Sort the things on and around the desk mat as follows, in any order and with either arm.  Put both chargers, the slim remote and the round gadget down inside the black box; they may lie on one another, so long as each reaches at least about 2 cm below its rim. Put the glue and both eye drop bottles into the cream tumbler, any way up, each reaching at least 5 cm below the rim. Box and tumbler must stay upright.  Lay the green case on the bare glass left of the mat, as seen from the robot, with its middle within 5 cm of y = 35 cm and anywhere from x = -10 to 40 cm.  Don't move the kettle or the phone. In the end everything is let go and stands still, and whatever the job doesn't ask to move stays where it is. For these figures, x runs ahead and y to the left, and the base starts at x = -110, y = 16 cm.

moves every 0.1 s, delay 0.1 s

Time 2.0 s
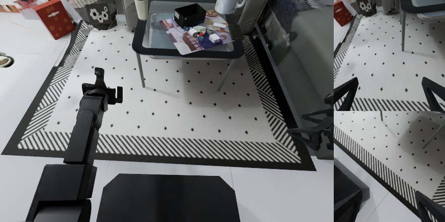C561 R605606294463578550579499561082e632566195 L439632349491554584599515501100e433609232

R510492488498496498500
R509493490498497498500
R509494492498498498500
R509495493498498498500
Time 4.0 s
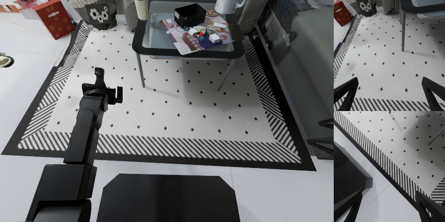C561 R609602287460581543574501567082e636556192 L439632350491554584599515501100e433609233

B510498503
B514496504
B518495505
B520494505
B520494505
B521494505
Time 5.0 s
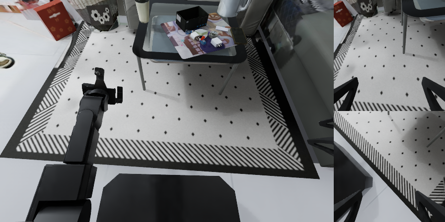C560 R611599293461581543575501567082e637553197 L441629356492554584599515500100e434606239

B520493506
B520493506
B520493505
B521494505
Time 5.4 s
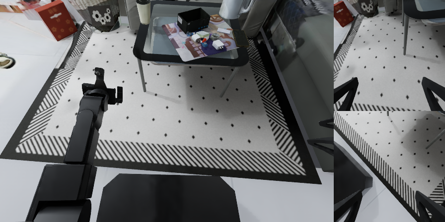C561 R607600290461581543575501566082e633554194 L438630354492554584599515500100e431607237

B521494505
B521494505
B521494505
B520494506
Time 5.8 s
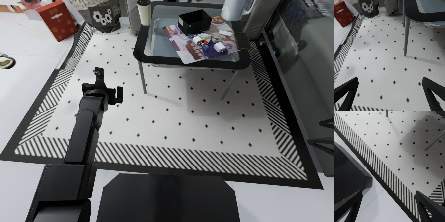C561 R611599293460581543574501567082e638553198 L441629355491554584599515501100e435606238

B520493505
B520493505
B520493505
B520494506
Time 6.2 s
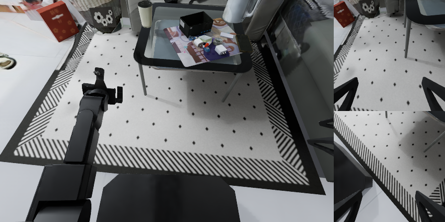C560 R607599290462581544576501565082e631552194 L438628357493554584599515499100e429606239

B520494506
B520494506
B520494505
B521494505
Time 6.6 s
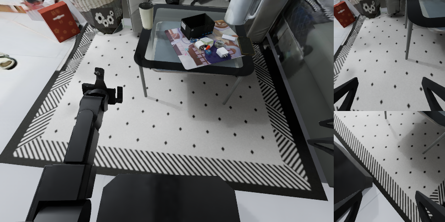C561 R605598291461581543575501567082e632552196 L435628354492554584599515500100e429605237

B521493505
B521493505
B520493505
B520494505
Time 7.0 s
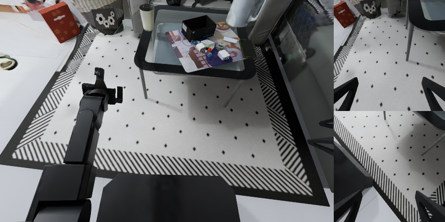C560 R609599293460581543574501567082e636553198 L438629355491554584599515501100e432606237

B520494506
B520494506
B520494506
B520493505
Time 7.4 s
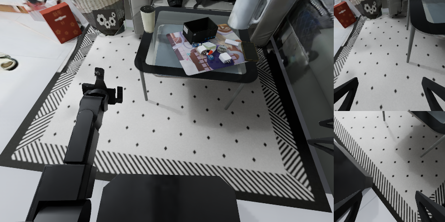C560 R610599293460581543574501568082e638552198 L440628354490554584599515502100e435606236

B520493505
B520493505
B521494505
B521494505
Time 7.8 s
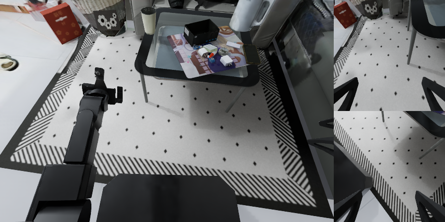C561 R610598288461581543575501567082e637552193 L440628351492554584599515500100e434605234

B521494505
B520494506
B520493506
B520493505
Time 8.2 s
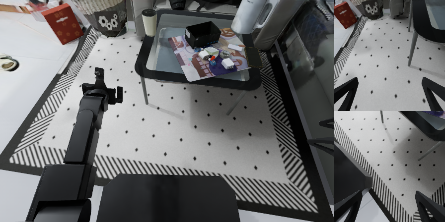C560 R606597291460581543574501568082e633550196 L435627352490554584599515502100e430604235

B520493505
B520494505
B520494505
B520494506
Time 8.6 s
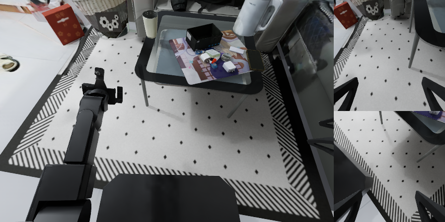C561 R608600288461581543574501567082e635553193 L438629352491554584599515501100e432607234

B520494506
B520493505
B520493505
B520493505
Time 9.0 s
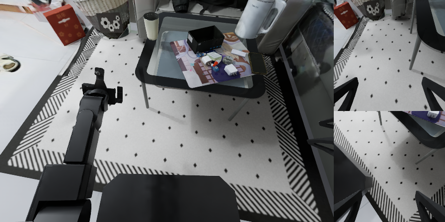C560 R609599297460581543573501568082e637553202 L438629357490554584599515502100e433606240

B521494505
B521494506
B521494505
B520494505
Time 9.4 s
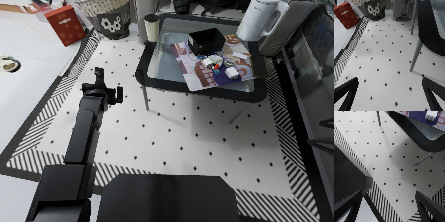C561 R608598293460581543573501568082e636551198 L437627353490554584599515502100e433605236

B520493506
B520493505
B520493505
B520493505
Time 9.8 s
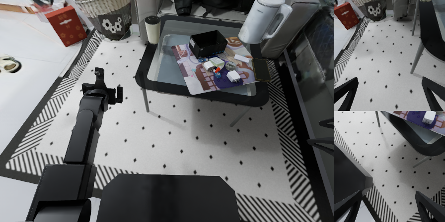C560 R611599291460581543574501567082e638553196 L441629353491554584599515501100e435606236

B520494505
B520494506
B520494506
B520494506
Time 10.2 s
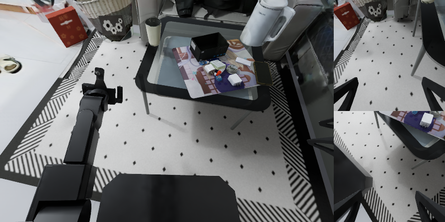C561 R607599291461581543574501567082e634552195 L437629354491554584599515501100e431606236

B520493505
B520493505
B520493505
B521493505
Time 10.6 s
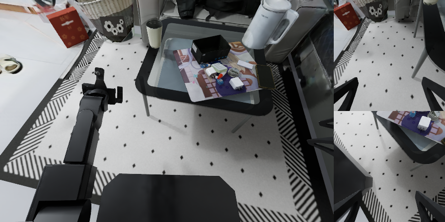C560 R608600293461581543574501567082e634553197 L438629356491554584599515501100e431607238

B521494505
B521494505
B520494506
B520494506
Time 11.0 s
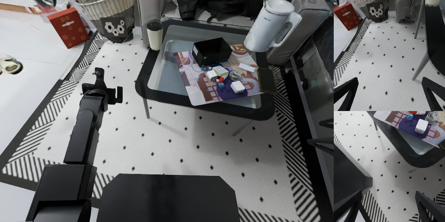C560 R609598290461581543574501567082e636551195 L439628352491554584599515501100e433605235

B520493505
B520493505
B520493505
B520493505
